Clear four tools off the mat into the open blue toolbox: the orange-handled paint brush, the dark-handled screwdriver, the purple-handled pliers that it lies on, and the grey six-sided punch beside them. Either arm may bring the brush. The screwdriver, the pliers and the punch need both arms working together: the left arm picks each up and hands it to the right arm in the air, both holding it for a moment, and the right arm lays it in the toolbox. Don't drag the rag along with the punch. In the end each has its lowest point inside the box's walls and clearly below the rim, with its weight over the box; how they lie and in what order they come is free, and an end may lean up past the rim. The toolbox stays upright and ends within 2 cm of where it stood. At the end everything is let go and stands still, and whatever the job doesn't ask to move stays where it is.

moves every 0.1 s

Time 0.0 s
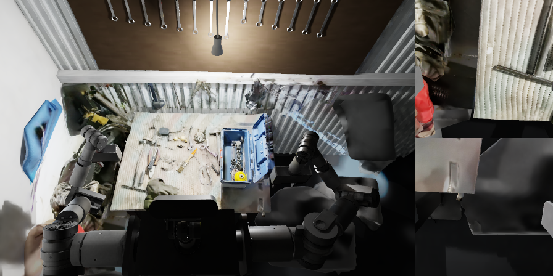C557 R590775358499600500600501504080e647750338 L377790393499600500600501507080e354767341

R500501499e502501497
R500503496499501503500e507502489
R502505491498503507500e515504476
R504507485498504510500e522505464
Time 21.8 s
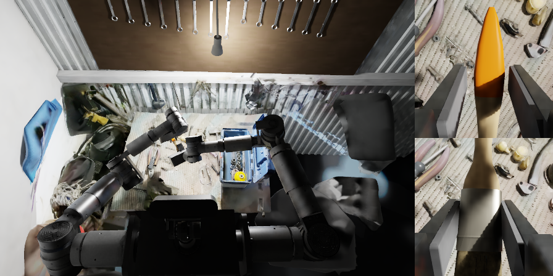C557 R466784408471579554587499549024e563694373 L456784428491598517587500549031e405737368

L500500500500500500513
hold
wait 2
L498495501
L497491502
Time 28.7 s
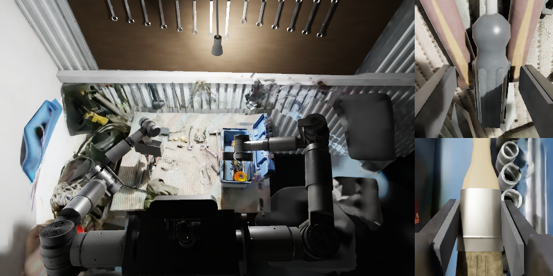C557 R541807414502589546600500495024e606696373 L422819415496598483598501478038e380750363

R500502500 L502503499
L501502500
R500501500 L500502500
R501502500 L500503500
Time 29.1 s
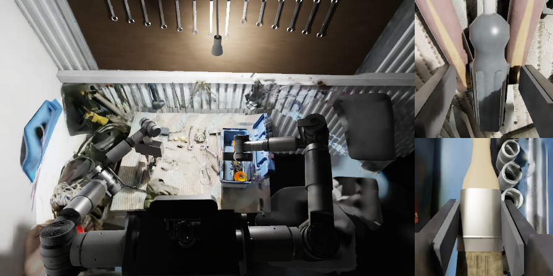C557 R541808414502589546600500496024e606697373 L422820414496598483598500478038e381751363

L500503500
R500501500 L500502499
R500502500 L500502499
L500503500
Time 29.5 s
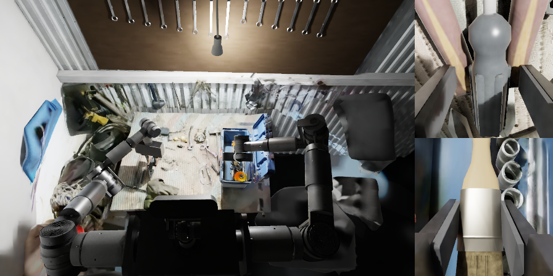C557 R541808414502589546600500496024e606697373 L422821414496598483598500478038e381751362

R500502500 L500503500
L500503500
L500502500
hold
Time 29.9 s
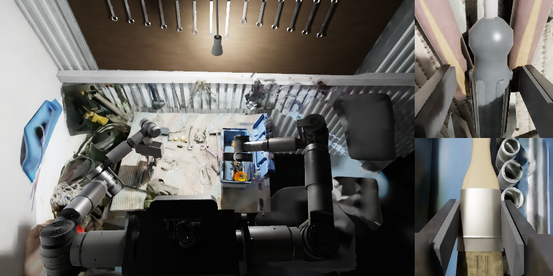C557 R541809414502589546600500495024e606697373 L422822414496598483598500478038e381751362

hold
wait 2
R500501500500500500515 L500500500500500500462
R500501500500500500515 L500500500500500500462
R500500500500500500508 L500500500500500500482
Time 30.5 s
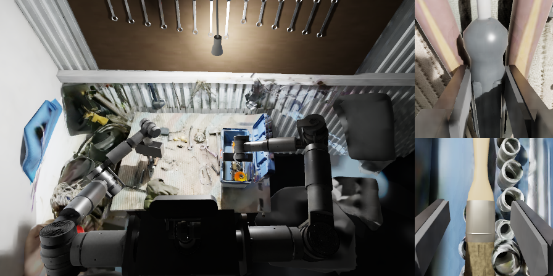C557 R541809414502589546600500495039e606698373 L422822414496598483598500478018e381751362

L500500500500500500483
L500500500500500500483
L500500500500500500483
R500496500 L500493500
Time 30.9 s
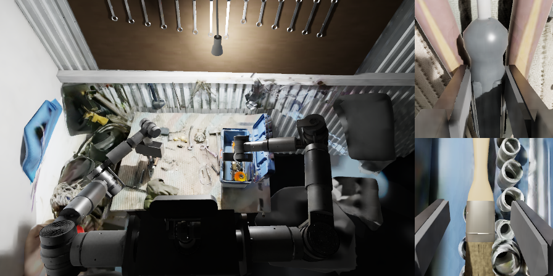C557 R541809414502589546600500495039e606697373 L422822414496598482598500478018e381751362

R500491500 L500485500
R499486500 L508481502502495500490
R500483501 L517479504503491500490
R500480501 L525479504503488500490
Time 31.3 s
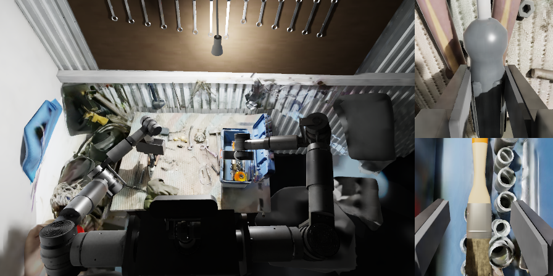C557 R541805414502589546600500495039e607694373 L425816415496599484599501485018e382750363

R500477501 L531478505504484500490
R500476501 L533477505504484499490
R500476502 L533477505504484499490
R498476502501499500500 L533477505504484500490
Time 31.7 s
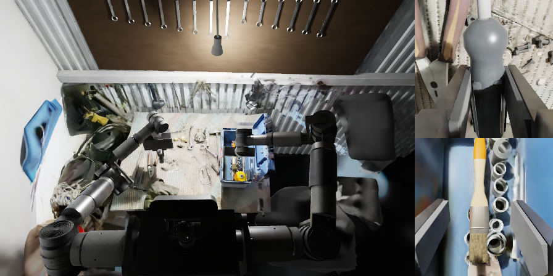C557 R541795414503589546600500495039e609688371 L437807417500599489599502511018e390747365

R496476501 L534477505504484500490
R483476500502495500500 L534477505504484500490
R470476499503492500500 L534477504504484500490e518482506
R470480498503492501500 L529480504504487500490e513482506
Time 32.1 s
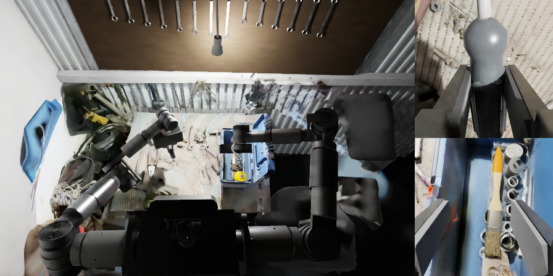C557 R533784414499587549600500503039e606682371 L453796419501600495592501539018e400742367

R473483499502493501500 L521483505504490500490
R481488499501495500500 L517487503502492500490
R485491499501496500500 L513491501501494500490
R493495500 L507495501501497500490
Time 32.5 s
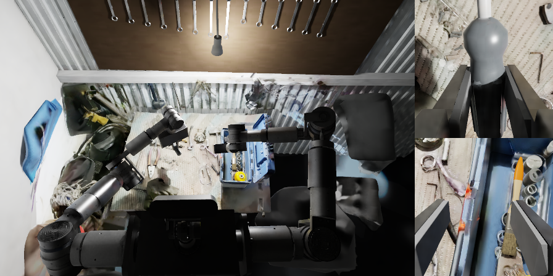C557 R526780413495587550599500510039e602680371 L459792421501600498587500549018e405738368

R498498500 L502498500e497494503
Le496495503
L498499502
hold
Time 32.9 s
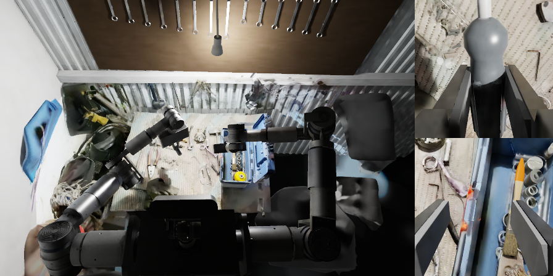C557 R526780413495586550599500511039e602679371 L460791420501600498587500549018e404737368

hold
hold
R487501502501498500500e491503503
R455504506503491500500e470511508
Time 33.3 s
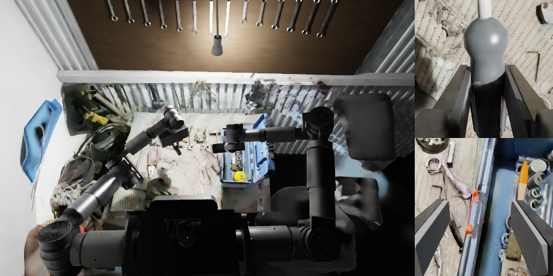C557 R521780414493586551599500514039e597681372 L459791421501600499587500549018e404737368

R417509504505483501500e445520511
R391512496506478502500e428526509
R384511484506478502500e424529504
R399509477505482502500e433527498
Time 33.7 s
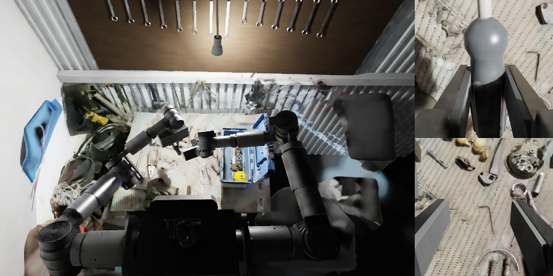C557 R479783412475580554591499542039e573690374 L459791421501600499587500549018e404737368

R433507479503488501500e456518496
R472503488501495501500e481508497
R493501496
hold
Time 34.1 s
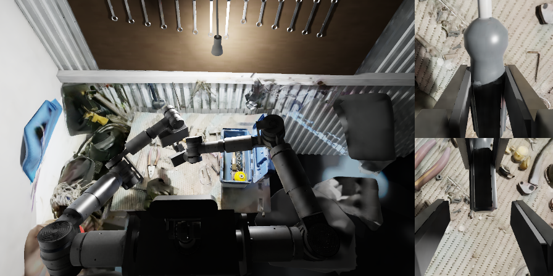C557 R466784408470579554587500549039e564694373 L459791421501600499587500549018e404737368

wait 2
L502495496
L503490494
L505484491
L507478488
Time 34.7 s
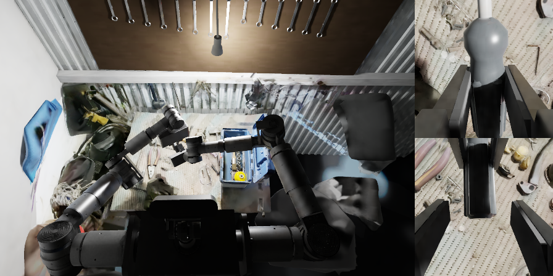C557 R466784408470579554587500549039e564694373 L460786418501600499587500549018e404736369

L507481490
L505486492e499490504
L503493496e498492503
L500498501
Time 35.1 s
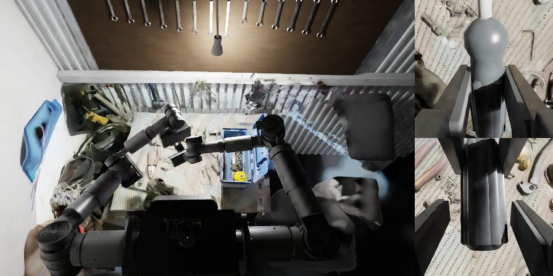C557 R466784408470579554587500549039e564694373 L463781415501600498587500549018e404734369

hold
hold
hold
R500500500500500500462
R500500500500500500462
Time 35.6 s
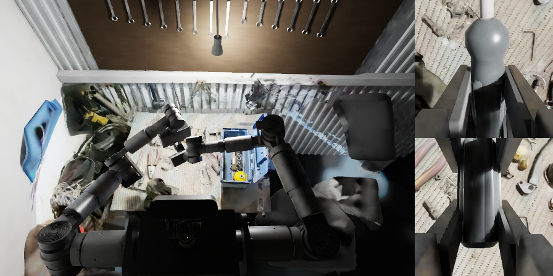C557 R467784408470579554587500549019e564694373 L463781415501600498588500548018e404733369

R500500500500500500482
R500500500500500500483
R500500500500500500483
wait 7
L499500500499500500514
L499500500499500500514
L500500500500500500506
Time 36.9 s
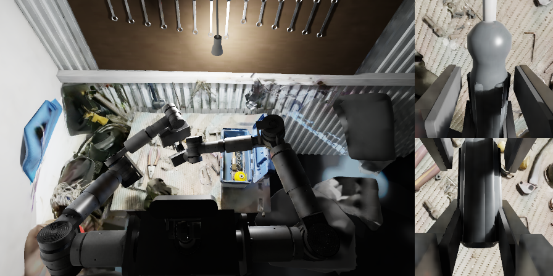C557 R467784408470579554587500549019e564694373 L462781415501600498587500549032e404733369

hold
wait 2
L499495501
L497490501
L495484503
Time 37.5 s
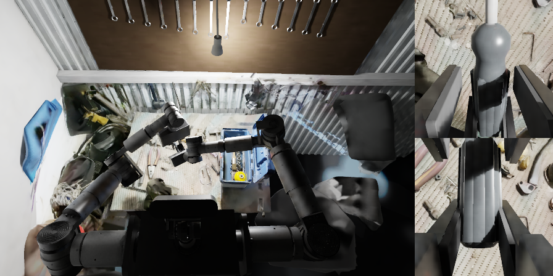C557 R467784408470579554587500549019e564694373 L462779415501600498587500549031e404732370

L494479504
L495481504
L496486503
L498493502
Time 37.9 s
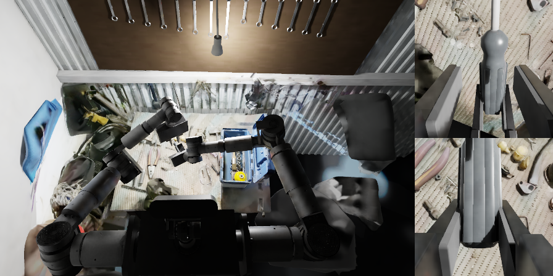C557 R467784408470579554587500549019e564694373 L460772416501600498587500549031e404728371

L500498501
hold
hold
R510501503499502500490e506499501
R535502511496507499490e524496504
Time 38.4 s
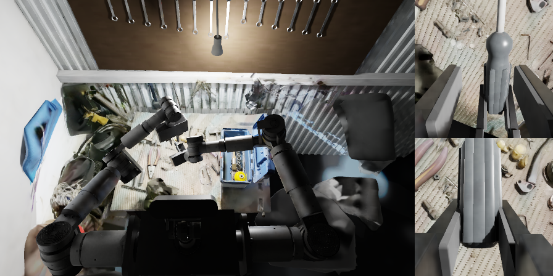C557 R470784409472580553589501546019e567693373 L460772416501600498587500549031e404728371

R566503518493513499490e546492505
R591502521491518500490e566489504
R604501516490521501490e576488498
R604500507490522501490e577488492
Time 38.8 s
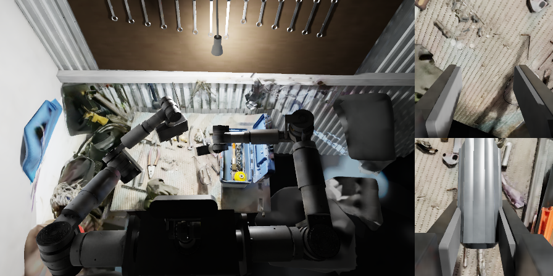C557 R506786415485587547598505521019e591690374 L460772416501600498587500549031e404728371

R593499500491520501490e570490487
R574498496492516502490e558492485
R545498495495510502490e537495489
R519499499499504501490e515498495
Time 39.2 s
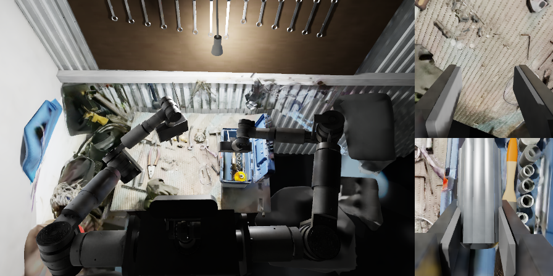C557 R533786413492591540600508501019e612687370 L460772416501600498587500549031e404728371

R504499501
hold
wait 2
R500519501498500500490e497512503
R500554500495500500490e493534508
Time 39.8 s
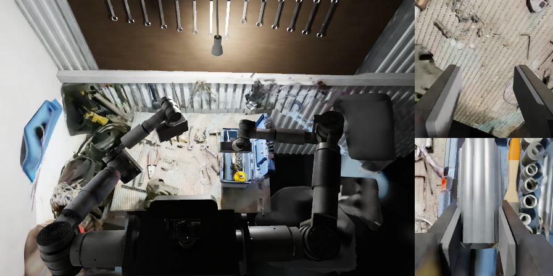C557 R532791414491592539600509501019e612689370 L460772416501600498587500549031e404728371

R501562497495500500490e492539507
R501535495497500500490e495522504
R501510497
hold
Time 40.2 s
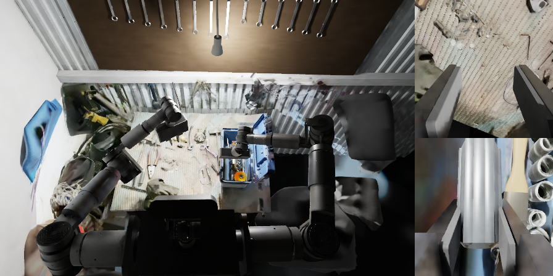C557 R533804413492593535600509501018e610698372 L460772416501600498587500549031e403728371

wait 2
L497503501500501500500e498501500
L489512504499504500500e491507500
L478524507498507500500e483514499
L468535508498510499500e474520497
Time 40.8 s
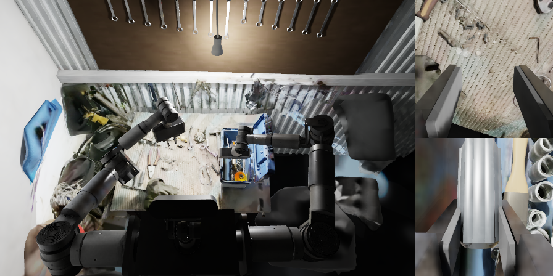C557 R533804413492593535600509501018e610698372 L456776418501600497590500543031e401730371

L459543508498512499500e467525495
L452548507498512500500e464526493
L449550505497513500500e463526491
L448548502497513500500e464524489
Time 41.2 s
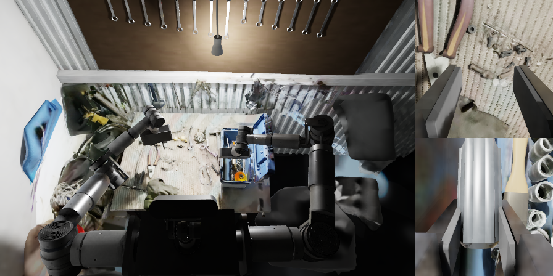C557 R533804413492593535600509501018e610698372 L435797421502600494598499520031e385741367

L451544499498512501500e465522488
L456538497498510501500e470518488
L465529496498507500500e477513490
L479517496499504500500e485508493
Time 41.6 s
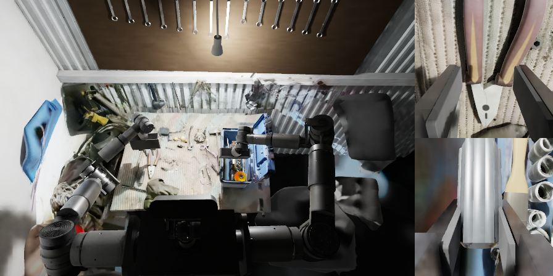C557 R533804413492593535600509501018e610698372 L420811420501600491600499506031e374748363

L491507498e494503497
L497502500
hold
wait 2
R500502500 L500504500
